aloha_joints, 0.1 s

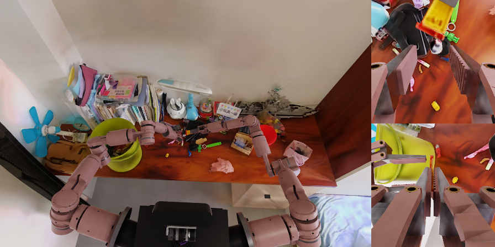R joints -42 77 82 -56 80 80 2, 515 -28 226, 5 86 -50, 25 -50 -83, 2. L joints -149 -83 152 -91 -42 73 -22, 501 38 209, 31 -44 -84, -87 -48 -7, 37. Camera -101 -16 1301, 53 3 -85, 5 -100 0
[-2.596, -1.441, 2.651, -1.586, -0.735, 1.265, -0.380, 0.45, -0.740, 1.352, 1.430, -0.975, 1.403, 1.391, 0.039, 0.02]

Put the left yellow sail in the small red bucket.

[-2.594, -1.442, 2.652, -1.591, -0.733, 1.266, -0.379, 0.46, -0.641, 1.220, 1.346, -0.969, 1.317, 1.495, -0.022, 0.00]
